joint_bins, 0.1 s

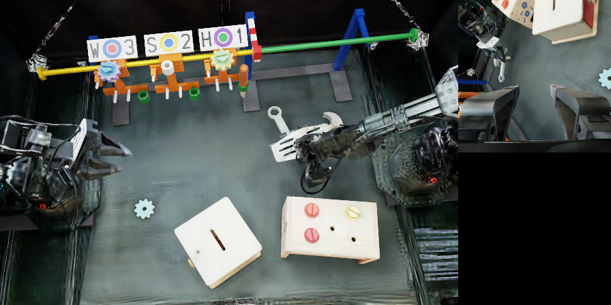R joints 1 0 40 -41 48 -78, 102 -144 71, 49 15 -86, 31 -95 2, 20. L joints -4 -62 53 0 47 62, -10 243 251, -7 -78 -62, -43 58 -69, 38. Camera -309 23 1003, 37 -1 -93, -6 -100 -2

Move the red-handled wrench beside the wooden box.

128 131 124 127 121 117 0 128 128 128 128 128 128 155
